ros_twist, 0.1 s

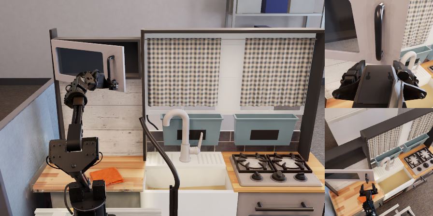R 231 -30 374, 91 -32 -27, -34 -94 -1, 48. Camera -771 -220 659, 94 1 -34, 1 -100 0

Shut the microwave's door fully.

twist: {linear: {x: 0.093, y: -0.021, z: 0.116}, angular: {x: -0.05, y: -0.17, z: 0.09}}
gripper: {position: 0.048}
